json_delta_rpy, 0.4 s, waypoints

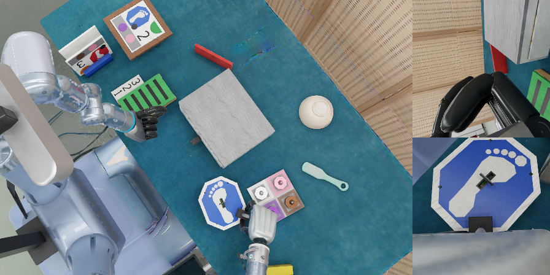R 373 -266 50, -36 55 -76, 85 52 -2, 27, tips -21 90 117, -41 111 145, -39 76 93, -50 75 74, -64 75 60. L 350 125 181, 94 13 -30, -31 5 -95, 21, tips 10 96 118, 34 111 147, 30 71 85, 43 79 70, 57 75 56. Camera 304 -154 1217, 10 14 -99, 82 -58 0

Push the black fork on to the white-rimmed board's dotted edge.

{"right": {"position": {"x": 1.6, "y": -1.2, "z": -14.0}, "rotation": {"roll": 0.2, "pitch": 0.0, "yaw": -0.5}, "grip": 0.09, "thumb": {"thumb_x": -0.3, "thumb_y": -0.4, "thumb_z": 0.8}, "index": {"index_x": 0.0, "index_y": 0.4, "index_z": 0.1}, "middle": {"middle_x": 0.0, "middle_y": 0.0, "middle_z": -0.1}}, "left": {"position": {"x": 5.0, "y": 21.0, "z": 0.0}, "rotation": {"roll": 0.7, "pitch": 0.1, "yaw": 0.3}, "grip": 0.26, "thumb": {"thumb_x": -0.2, "thumb_y": 0.3, "thumb_z": -0.6}, "index": {"index_x": -0.1, "index_y": -0.8, "index_z": -0.3}}}
